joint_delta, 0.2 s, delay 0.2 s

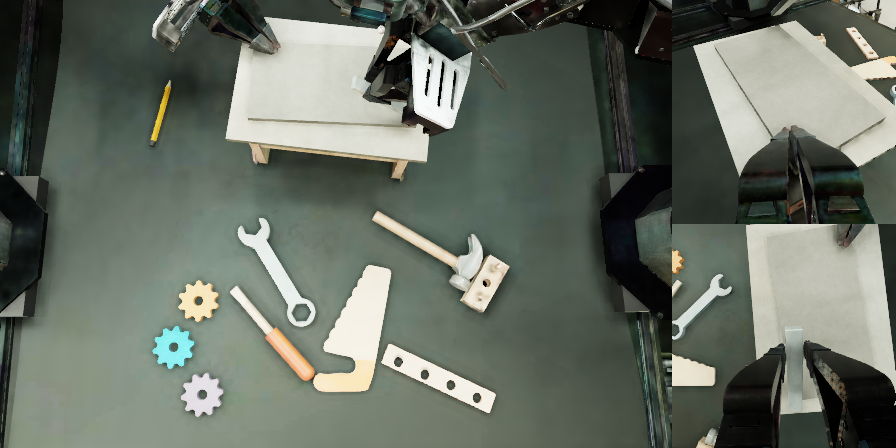R joints -23 -6 19 14 44 -19, 133 -52 218, 6 57 -82, 99 -16 -4, 14. L joints 54 22 16 106 -74 -56, 218 62 154, -50 -79 -37, -85 53 1, 0. Camera -113 -10 711, 20 -1 -98, -1 -100 1

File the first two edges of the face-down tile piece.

R494517500515498494486 L499500503505506496500
